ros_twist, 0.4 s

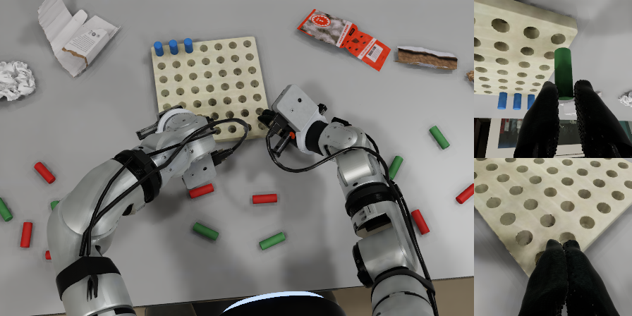R 408 -63 23, 59 64 -49, 74 -67 2, 0. L 392 96 70, 47 22 -85, -36 93 4, 12. Camera 7 31 963, 34 -4 -94, -11 -99 0

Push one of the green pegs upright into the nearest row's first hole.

right_twist: {linear: {x: -0.001, y: 0.000, z: -0.001}, angular: {x: 0.00, y: -0.01, z: 0.01}}
right_gripper: {position: 0.000}
left_twist: {linear: {x: 0.000, y: 0.000, z: -0.021}, angular: {x: 0.00, y: 0.00, z: 0.00}}
left_gripper: {position: 0.000}
